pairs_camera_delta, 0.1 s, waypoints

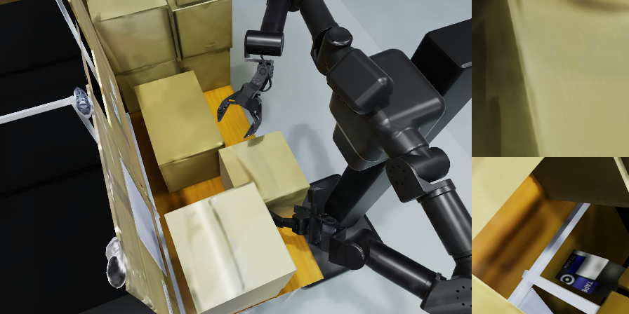R -22 -85 1236, -49 80 34, -84 -54 8, 103. L 154 188 1226, -50 -17 85, 86 -11 49, 103. Camera 1356, 0 -49 -87

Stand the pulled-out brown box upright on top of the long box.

R: position x=+7 y=-35 z=+13 rotation rx=+1.3 ry=-7.2 rz=-5.6 | L: position x=-2 y=+1 z=+1 rotation rx=-0.3 ry=-0.2 rz=-0.1
